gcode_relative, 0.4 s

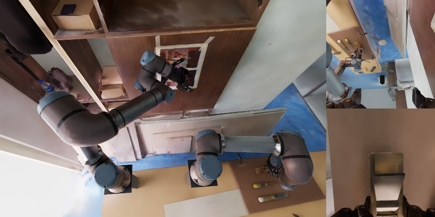R 26 -925 68, -1 14 -99, -100 -8 0, 50. L 437 -223 796, -15 -81 -57, 98 -18 0, 87. Camera -101 -26 1489, 49 -2 -87, -7 -100 -2

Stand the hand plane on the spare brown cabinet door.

T1 G91 G1 X0.9 Y-0.3 Z0.7 A0.0 B0.0 C0.0 S9.8
T2 G91 G1 X0.0 Y0.0 Z0.0 A0.0 B0.0 C0.0 S87.3
